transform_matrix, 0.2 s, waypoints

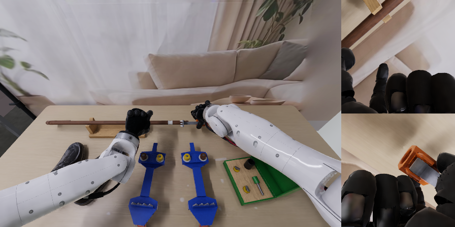R 631 -148 73, 1 20 -98, -100 -1 -1, 34, tips -17 -127 203, 5 -170 205, -4 -124 120, -5 -129 104, 21 -117 96. L 578 105 148, 55 -25 -80, 82 1 57, 46, tips -28 130 205, -4 180 198, -4 128 108, 4 136 94, 15 128 80. Camera 161 -10 622, 70 1 -72, 0 -100 -1
right matrix: 0.015 -1.000 0.008 0.631 -0.979 -0.013 0.202 -0.148 -0.202 -0.011 -0.979 0.073; gripper: 0.034; thumb: -0.017 -0.127 0.203; index: 0.005 -0.170 0.205; middle: -0.004 -0.124 0.120; ring: -0.005 -0.129 0.104; little: 0.021 -0.117 0.096
left matrix: 0.139 0.824 0.550 0.578 0.967 0.007 -0.255 0.105 -0.214 0.567 -0.795 0.148; gripper: 0.046; thumb: -0.028 0.130 0.205; index: -0.004 0.180 0.198; middle: -0.004 0.128 0.108; ring: 0.004 0.136 0.094; little: 0.015 0.128 0.080

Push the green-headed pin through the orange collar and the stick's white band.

right matrix: 0.010 -1.000 0.009 0.634 -0.979 -0.008 0.205 -0.141 -0.205 -0.011 -0.979 0.074; gripper: 0.000; middle: -0.004 -0.123 0.120
left matrix: 0.144 0.821 0.552 0.578 0.967 0.001 -0.254 0.104 -0.209 0.571 -0.794 0.148; gripper: 0.049; thumb: -0.027 0.130 0.205; index: -0.003 0.180 0.198
